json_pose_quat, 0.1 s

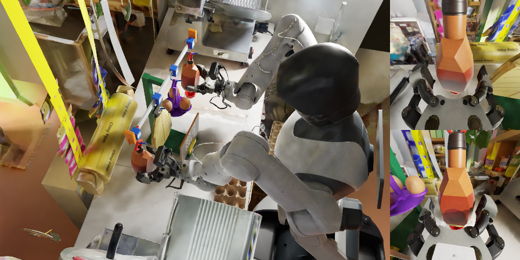R 521 -283 180, 99 -1 16, -1 -100 1, 106. L 580 147 177, 100 4 -6, 4 -100 1, 107. Camera 239 700 1335, 14 -53 -84, -97 -26 1
{"right": {"position": [0.521, -0.283, 0.180], "rotation": [0.008, 0.649, -0.002, 0.761], "gripper": 0.106}, "left": {"position": [0.580, 0.147, 0.177], "rotation": [0.011, -0.727, -0.016, -0.687], "gripper": 0.107}}

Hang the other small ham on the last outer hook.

{"right": {"position": [0.520, -0.284, 0.178], "rotation": [0.009, 0.652, -0.002, 0.758], "gripper": 0.108}, "left": {"position": [0.579, 0.148, 0.174], "rotation": [0.011, -0.729, -0.017, -0.684], "gripper": 0.108}}
